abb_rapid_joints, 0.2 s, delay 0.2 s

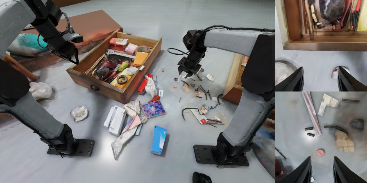R joints 14 111 90 -59 -1 50, 391 -225 89, 16 5 -99, -58 -80 -13, 34. L joints 4 98 106 -86 0 27, 341 348 228, 20 1 -98, -39 -91 -9, 52. Camera -86 -7 557, 60 7 -80, 6 -100 -4
T_ROB_R: MoveAbsJ [14.0,110.9,89.7,-59.5,-0.5,50.4], vmax, fine, tool0;
T_ROB_R: g_MoveTo 34.1;
T_ROB_L: MoveAbsJ [3.8,98.2,105.9,-86.2,-0.3,27.4], vmax, fine, tool0;
T_ROB_L: g_MoveTo 51.6;

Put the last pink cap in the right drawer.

T_ROB_R: MoveAbsJ [17.7,115.7,90.0,-59.2,-0.5,57.4], vmax, fine, tool0;
T_ROB_R: g_MoveTo 34.5;
T_ROB_L: g_MoveTo 51.7;
